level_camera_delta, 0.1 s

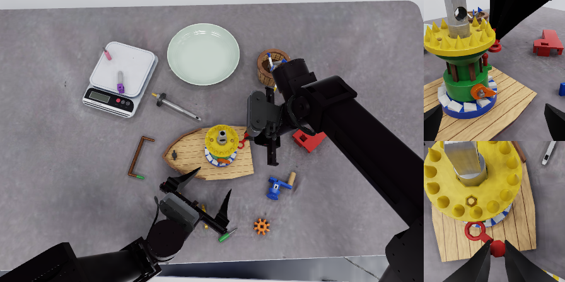R 87 653 233, -50 87 1, 4 1 100, 12. L 2 674 127, 56 24 79, 81 2 -59, 84. Camera 748, 0 95 32, 100 0 0

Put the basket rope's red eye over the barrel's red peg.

R498498502501500502488 L497492504502496495501
